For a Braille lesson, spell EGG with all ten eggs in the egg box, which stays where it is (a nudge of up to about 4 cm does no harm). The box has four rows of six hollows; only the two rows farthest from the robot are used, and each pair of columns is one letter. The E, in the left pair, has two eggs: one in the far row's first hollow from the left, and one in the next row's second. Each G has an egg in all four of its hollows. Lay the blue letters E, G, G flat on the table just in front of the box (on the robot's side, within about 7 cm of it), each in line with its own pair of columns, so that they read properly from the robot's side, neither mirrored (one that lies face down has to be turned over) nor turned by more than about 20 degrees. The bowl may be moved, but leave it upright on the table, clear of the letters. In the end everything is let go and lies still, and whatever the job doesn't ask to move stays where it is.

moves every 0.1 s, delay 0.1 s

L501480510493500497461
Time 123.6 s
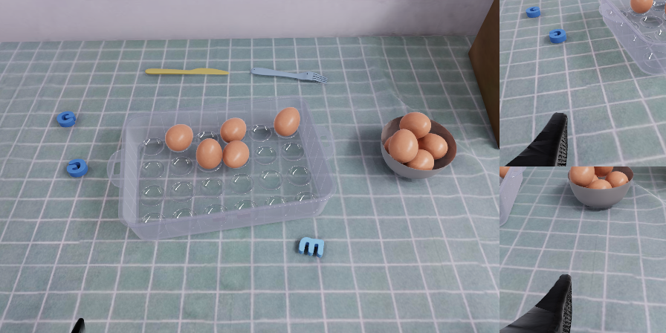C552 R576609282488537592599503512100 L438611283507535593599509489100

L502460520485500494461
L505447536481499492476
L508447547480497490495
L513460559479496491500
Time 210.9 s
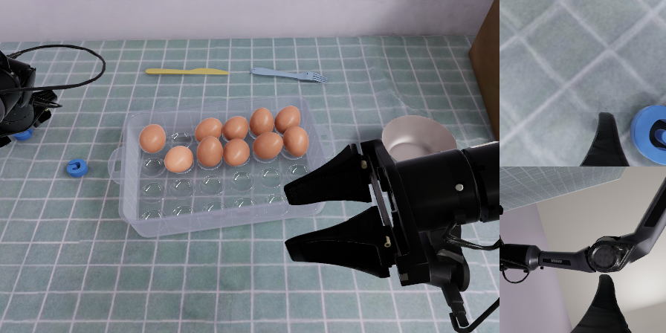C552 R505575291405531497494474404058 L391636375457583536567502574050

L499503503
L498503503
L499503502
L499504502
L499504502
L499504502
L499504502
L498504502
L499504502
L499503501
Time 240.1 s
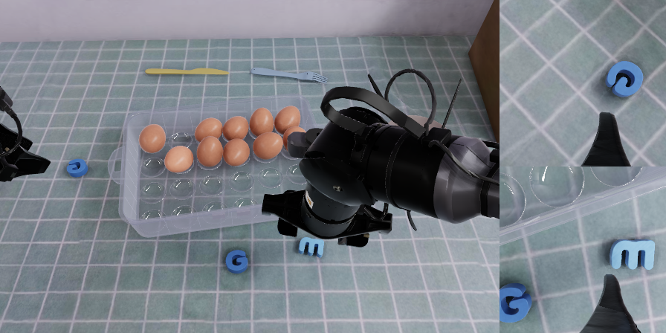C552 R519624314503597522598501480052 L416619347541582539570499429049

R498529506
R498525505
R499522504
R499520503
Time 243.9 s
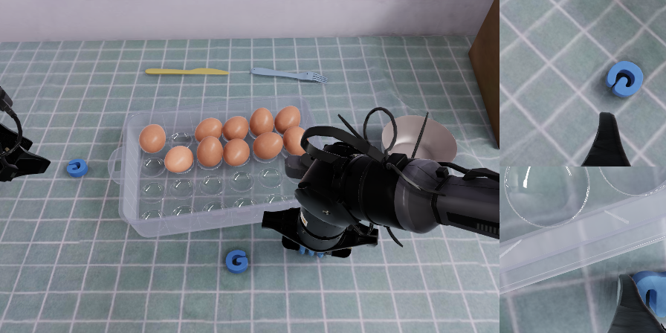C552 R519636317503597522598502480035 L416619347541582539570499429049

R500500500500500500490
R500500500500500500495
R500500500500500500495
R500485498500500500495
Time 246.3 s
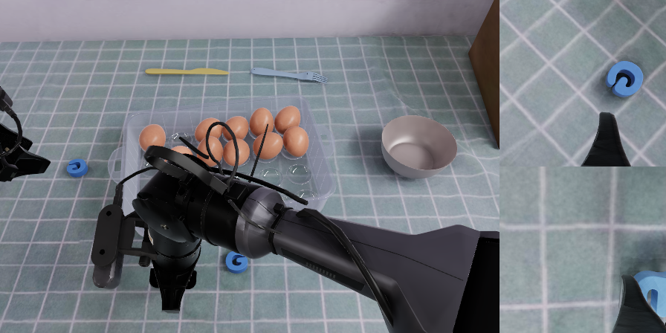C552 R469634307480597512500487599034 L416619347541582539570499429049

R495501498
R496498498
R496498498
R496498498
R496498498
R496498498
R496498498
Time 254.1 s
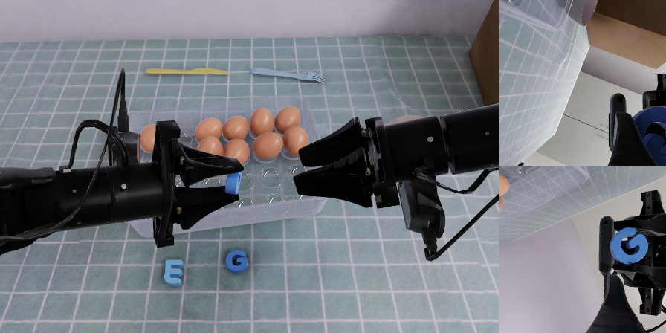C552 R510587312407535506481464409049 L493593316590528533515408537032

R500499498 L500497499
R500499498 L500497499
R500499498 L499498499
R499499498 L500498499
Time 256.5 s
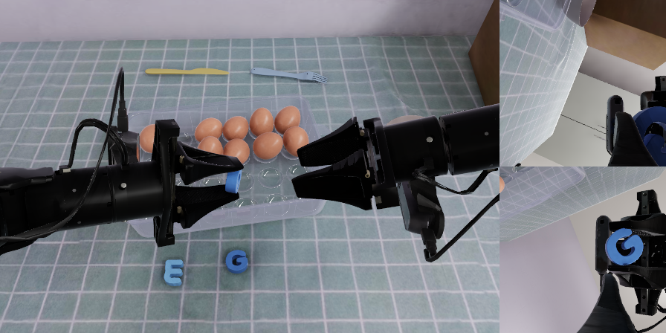C552 R508587311406534504483462409058 L493593316590528533514408537032

R476512509 L500498499
R478510510 L500498499
R478510510
R480509509
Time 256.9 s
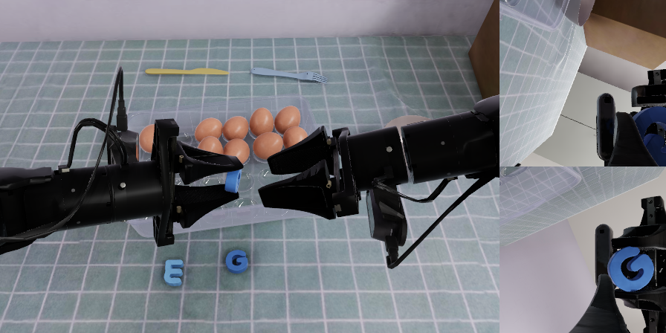C552 R501590312406534504482462409059 L493593316590527533514408537032

R482508509
R484507508502501500500
R485506508
R490505507
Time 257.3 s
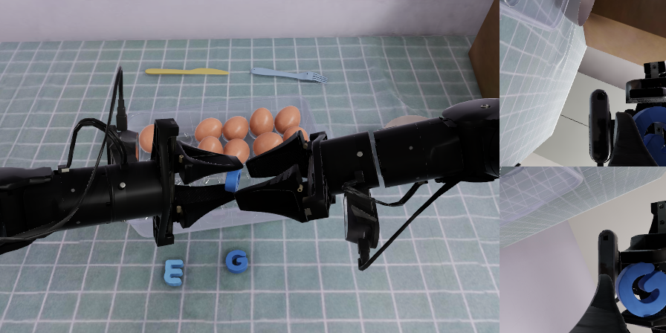C552 R494592312406534504483462409059 L493593316590527533514408537032

R495504507
R498503507
R499502507
R499502507
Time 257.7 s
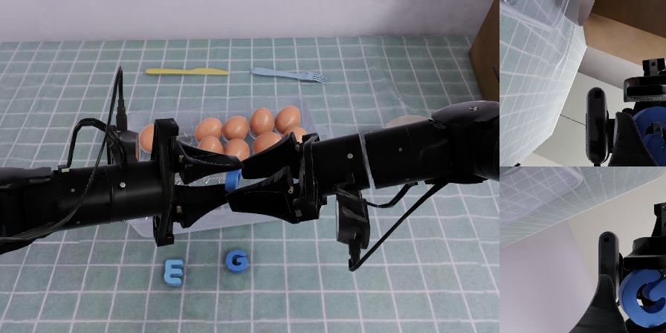C552 R493592312406534504483462409059 L493593316590527533514408537032

R499502507
R499502507
R499503507
R499503505
R500501503
R500500502
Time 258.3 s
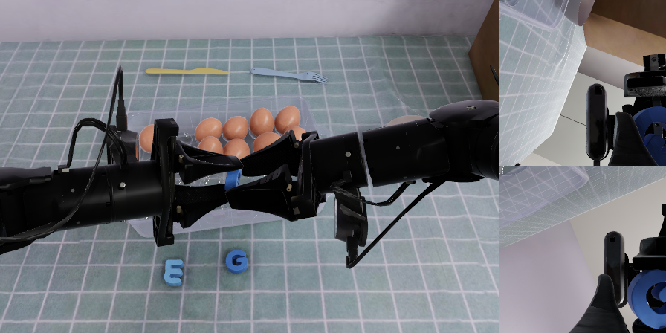C552 R493593314406534505482463409059 L493593316590527533514408537032

hold
R500500502501501500495
R500500502501501500495
R500500501500501500490
R500501500500500500490
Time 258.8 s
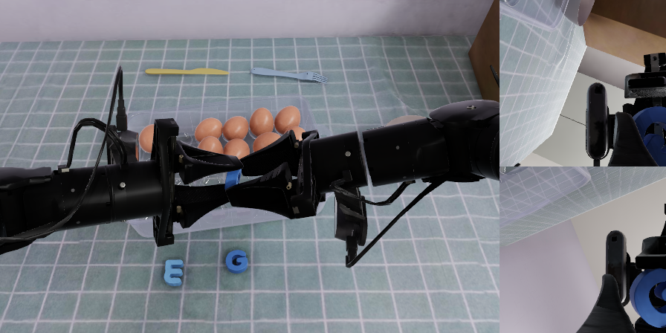C552 R493593314406534506481463409051 L493593316590527533514408537032

R500501500500500500490
R500501500500500500490
R500501500500500500490
R500501500500500500490
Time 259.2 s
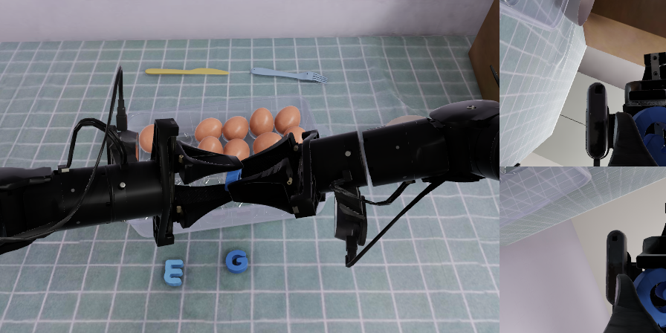C552 R493593314406534506481463409037 L493592316590527533514408537032

R500500500500500500490
R500501500500500500490
R500501500500500500490
R500501500500500500495
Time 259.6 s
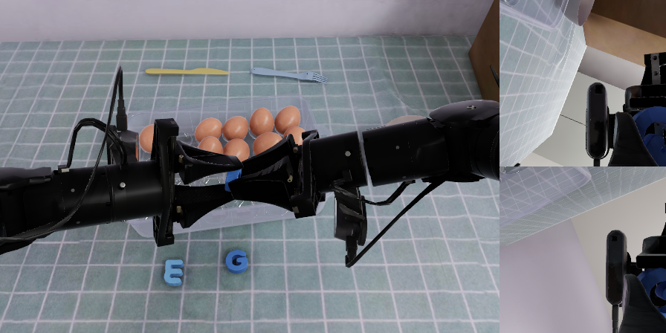C552 R493593314406534506481463409030 L493592316590527533514408537032

R500501500500500500495
R500501500500500500495
R500501500500500500505
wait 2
L500500500500500500520
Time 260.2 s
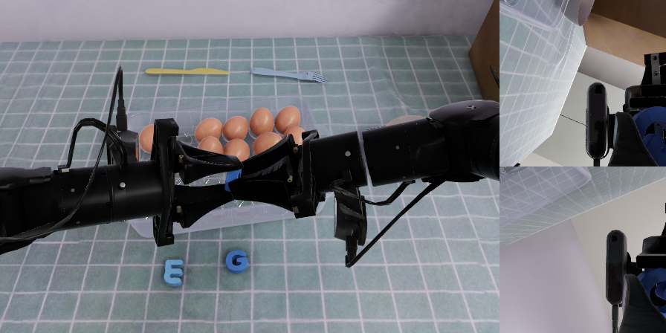C552 R493593314406534506481463409030 L493592316590527533514408537032

L500500500500500500520
L500500500500500500511
hold
hold
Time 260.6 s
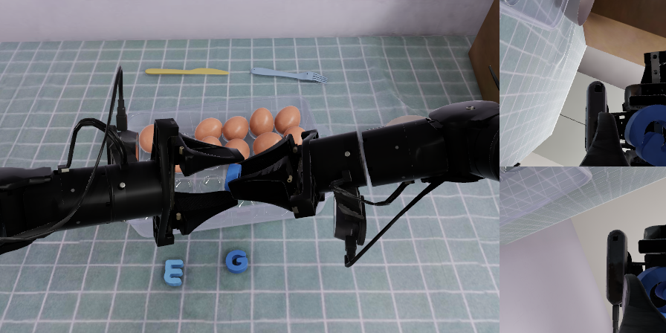C552 R493593314406534506481464409030 L493592316590527533514408537051

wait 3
L486497494
L472493489
L462508482502503513500
L460525477505507526500
R498503481504488490500 L455542478509510540500
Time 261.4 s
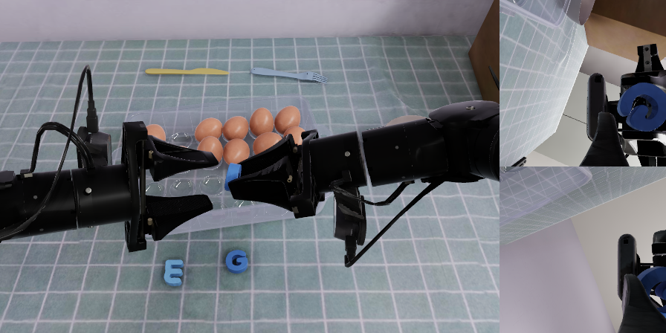C552 R493593314406534506481464409030 L485592312589531533520408535051

R497506463507476481500 L451550481512512548500
R503517449512466472500 L441546490515512553500
R511527441515460467500 L433538500519511555500
R522535452519460465500 L426524509521511555500
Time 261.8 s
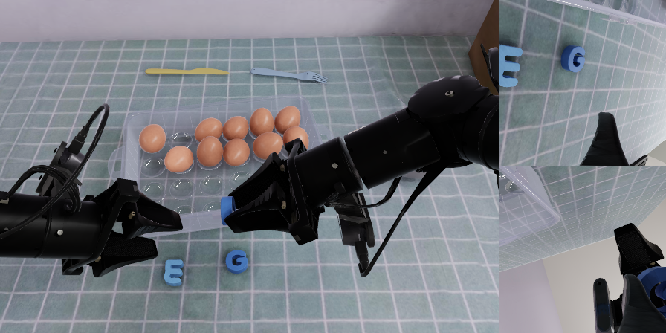C552 R492597303417553486499473404031 L470606304568568526567427516051

R530539466522461464500 L422513514523511555500
R535538485527465464500 L422498519524512553500
R538538498530467465500 L422487522524513551500
R538532513533468465500 L429475524523513548500
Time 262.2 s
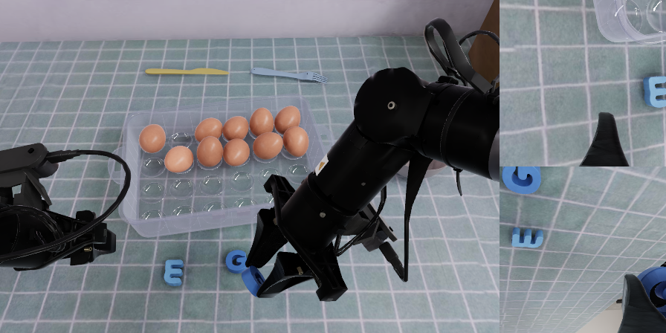C552 R502610291460588475539492408031 L443611307520590540598483489051

R537526524535468466500 L436467525522513546500
R532518539537469465500 L458473520516509531500
R528512550538470465500 L478481515510505516500
R517512556537474468500 L493488510506503506500
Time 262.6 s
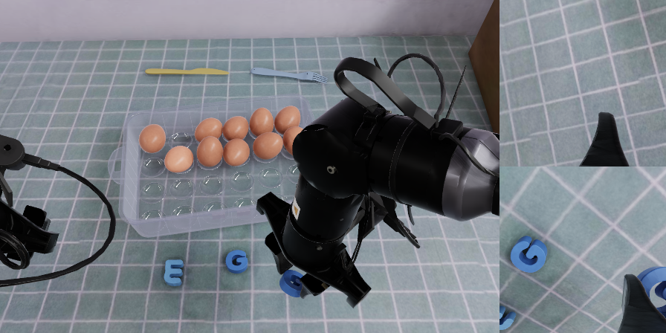C552 R511618297496600500567502425031 L428606311493585553595521478051

R509514556535478470500 L497491509505502502500
R503523544524486481500 L498491508504501502500
R500531532514492491500 L498492508504500501500
R499528520506497498500 L497492508504500501500
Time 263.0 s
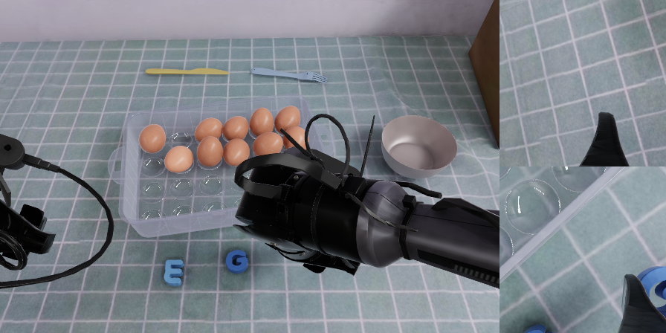C552 R515627312522591534583500445031 L428605311492584554594524476051

R502523512503499499500 L498492508504500501500
R505517510 L498493508504500501500
R505514509 L498493508504500501500
R504509508 L498493508504500501500
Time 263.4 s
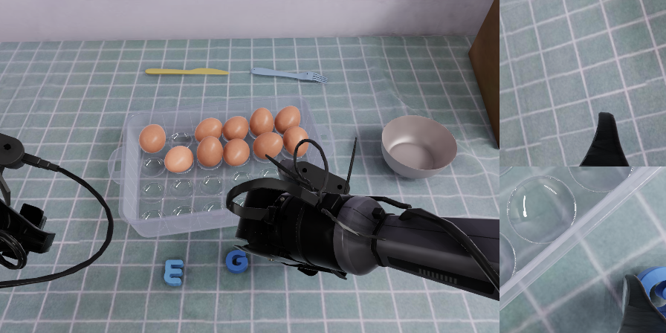C552 R515634314522591535584501445031 L428605311492584554594524476051

R503504507 L498493508504500501500
R503501506 L498493508504500501500
R503500506 L498493507504500501500
R503500506 L498493508504500501500
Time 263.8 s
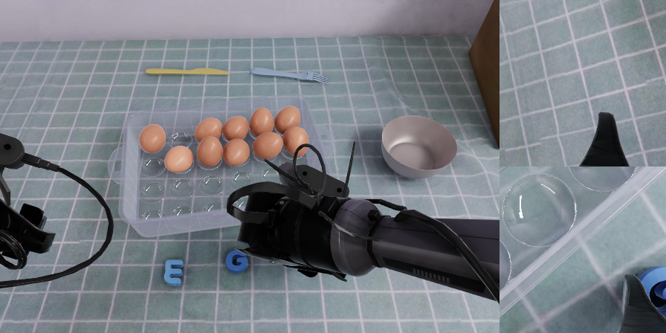C552 R515635314522591535583501445031 L428605311492584554594524476051

R503500506 L498494507503500501500
R503500506 L498494506503500501500
R503500506 L498495506503500501500
R503500505 L498495505
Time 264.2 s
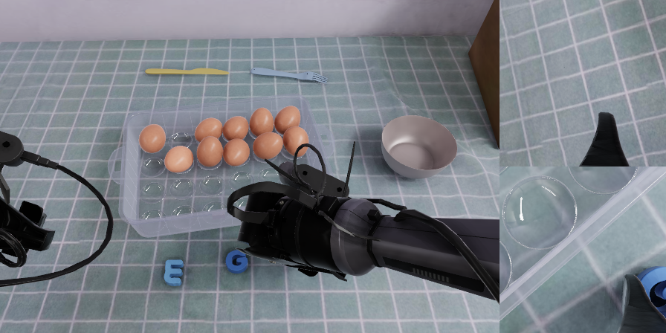C552 R515635315522591535584501445031 L428604312492583555594524476051

R502500503 L498495505
L498496505
L498496505
L498495505
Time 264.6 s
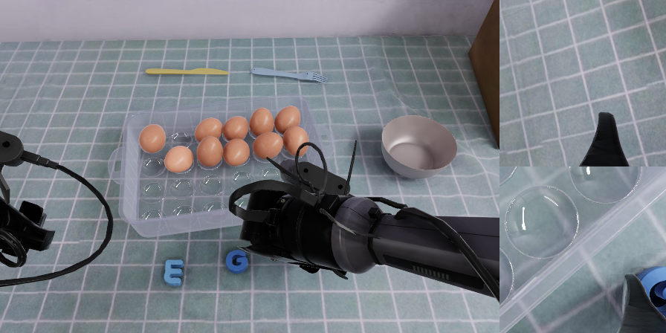C552 R516635316523590536584501445031 L428604312492583555594524476051

L498496505
L498496505
L498496505
L498496505
L498496505
L498496504
L499497503
L499498502
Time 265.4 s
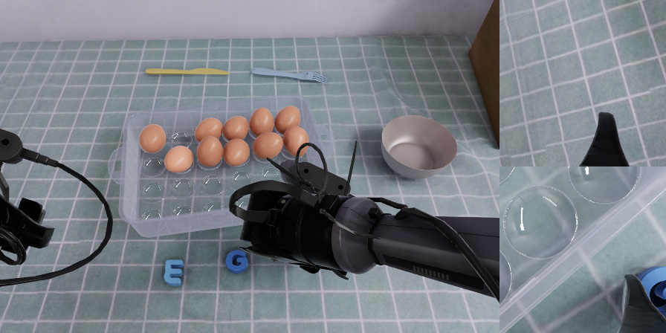C552 R516635316523590536584501445031 L427603313492582556594525477051

hold
hold
hold
R500500500500500500516
R500500500500500500516
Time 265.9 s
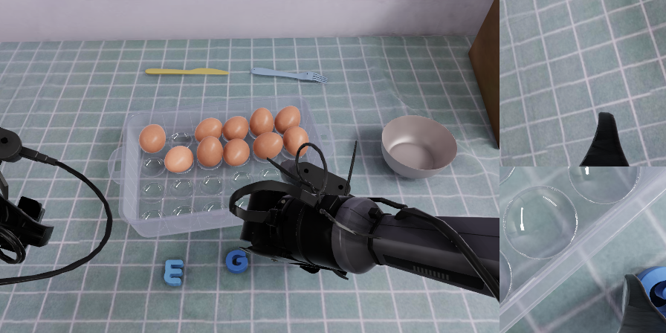C552 R516635316523590536584501445033 L427603313492582557594525477051

R500500500500500500509
R500500500
R500500500
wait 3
R499487497
R497475495
R504459494498503506500
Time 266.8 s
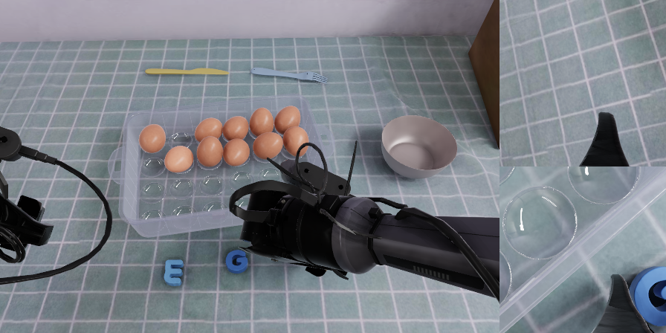C552 R516634316524590536584500445045 L427603313492582557594525477051

R510447494497507513500
R525448496496514526500
R541455500496520535500
R548463503500524540500
